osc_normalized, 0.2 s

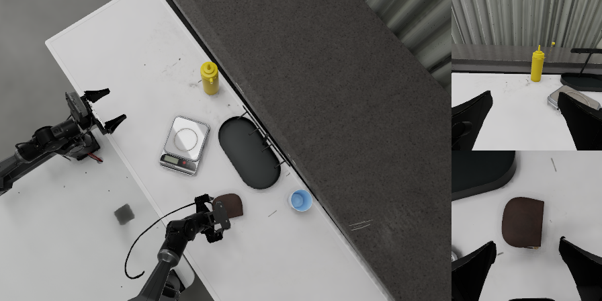R 266 -185 75, 43 -8 -90, -24 -97 -3, 100. L 186 297 175, 98 1 -17, 1 -100 0, 100. Camera 316 -169 1096, 10 14 -98, 83 -55 0

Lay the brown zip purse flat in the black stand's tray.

[0.028, 0.031, -0.019, -0.011, -0.015, -0.047, -1.00, 0.000, 0.000, 0.000, 0.000, 0.000, 0.000, -1.00]
